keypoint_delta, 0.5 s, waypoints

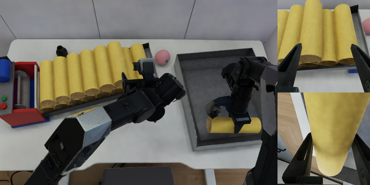R 342 766 280, 12 94 -33, -2 33 94, 53. L -2 645 405, -26 42 87, 96 18 20, 77. Camera 863, 1 88 47, 100 -1 0

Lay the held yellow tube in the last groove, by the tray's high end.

R433422537405516546459498516 L559499424525454515512478519
